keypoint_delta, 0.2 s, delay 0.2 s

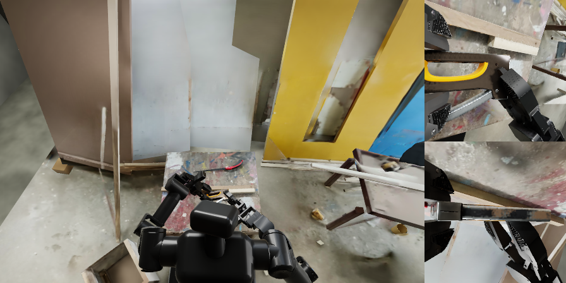R 93 1343 481, -59 38 71, -24 -93 29, 23. L 3 1358 477, 72 68 -16, 7 -30 -95, 57. Camera 1441, 0 83 55, 100 -1 0

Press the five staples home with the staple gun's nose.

R500501500495479506506522493 L501501500500495486498504515
